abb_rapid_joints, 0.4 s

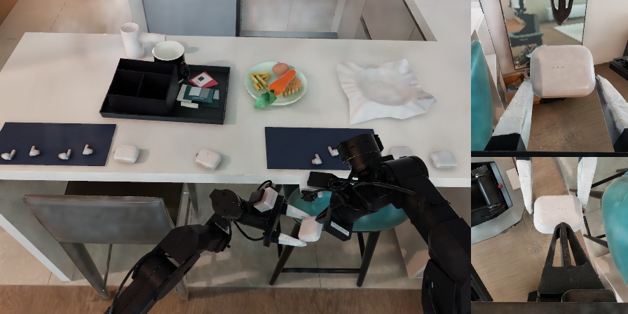R joints 17 124 -116 69 20 -53, 366 -156 85, 13 39 -91, 96 -29 1, 0. L joints -36 169 -109 -80 -68 -22, 373 -135 22, -29 -95 9, -96 29 -1, 59. Camera 5 15 751, 61 2 -79, 6 -100 2
T_ROB_R: MoveAbsJ [17.3,124.0,-116.2,69.0,20.3,-52.6], vmax, fine, tool0;
T_ROB_R: g_MoveTo 0.0;
T_ROB_L: MoveAbsJ [-35.9,168.9,-109.4,-79.8,-68.3,-22.3], vmax, fine, tool0;
T_ROB_L: g_MoveTo 59.5;

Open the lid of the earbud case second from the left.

T_ROB_R: MoveAbsJ [17.8,124.3,-110.2,63.0,20.9,-52.4], vmax, fine, tool0;
T_ROB_L: MoveAbsJ [-35.9,168.9,-109.4,-79.8,-68.3,-22.4], vmax, fine, tool0;
T_ROB_L: g_MoveTo 19.1;
